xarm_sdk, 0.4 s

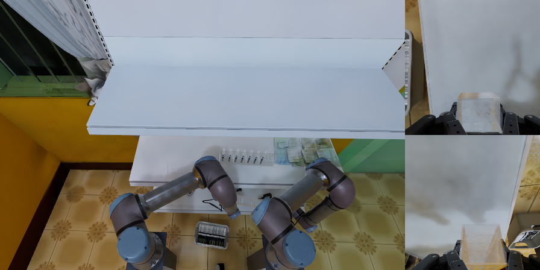R 388 -359 44, 13 75 -65, -99 17 0, 58. L 430 -109 44, 2 9 -100, 98 -17 0, 58. Camera -109 29 1656, 57 3 -82, 2 -100 -2
right.set_servo_cartesian([388.5, -359.3, 44.4, -179.9, 49.7, -99.7])
right.set_gripper_position(566)
left.set_servo_cartesian([429.7, -109.1, 43.7, -179.9, -5.3, 79.9])
left.set_gripper_position(566)

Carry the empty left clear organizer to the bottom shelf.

right.set_servo_cartesian([390.0, -356.9, 35.2, -180.2, 49.9, -100.0])
right.set_gripper_position(177)
left.set_servo_cartesian([432.0, -106.4, 33.5, -179.8, -5.5, 79.8])
left.set_gripper_position(170)
